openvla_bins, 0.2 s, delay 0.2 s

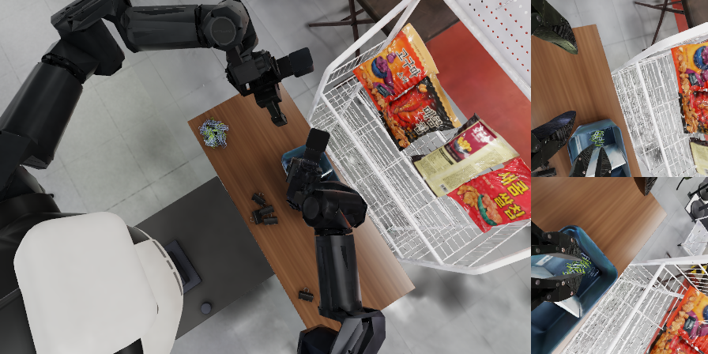R 116 -43 913, 13 -27 95, 95 31 -5, 21. L 45 -203 874, 32 10 94, 22 96 -17, 91. Camera 1002, 0 -18 -98

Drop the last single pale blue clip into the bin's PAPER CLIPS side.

155 154 102 129 130 127 168 128 128 128 128 128 128 251
